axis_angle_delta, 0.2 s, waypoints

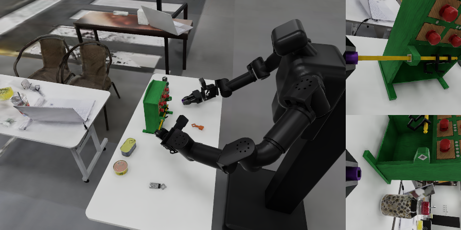R 539 -218 44, 83 52 -21, 53 -85 0, 18. L 599 184 134, 59 -57 -57, -71 -3 -71, 18. Camera 330 950 1042, 17 -70 -69, -97 -24 0

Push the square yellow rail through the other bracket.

right position: 0.0 0.0 0.0; rotation: 0.81 -0.40 -0.43 0.1; gripper: 0.0
left position: 0.0 -1.6 0.2; rotation: -0.06 -0.57 -0.82 0.7; gripper: 0.0
